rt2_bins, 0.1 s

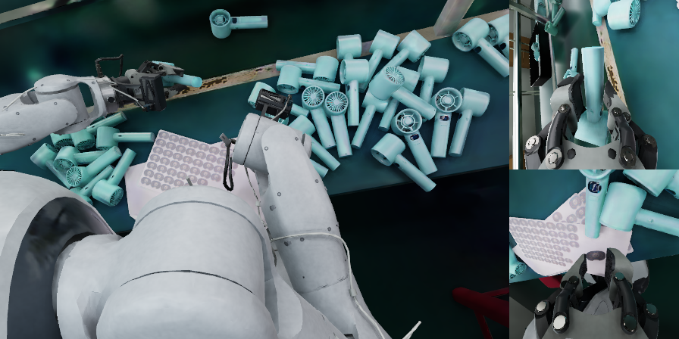R 212 -257 97, 23 19 -95, -43 -86 -28, 26. L 424 -105 132, 29 -82 -50, -70 17 -69, 25. Camera 12 -343 800, 24 14 -96, -15 -97 -18

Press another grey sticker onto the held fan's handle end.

0 140 132 136 135 119 128 205 128 128 128 128 128 128 234
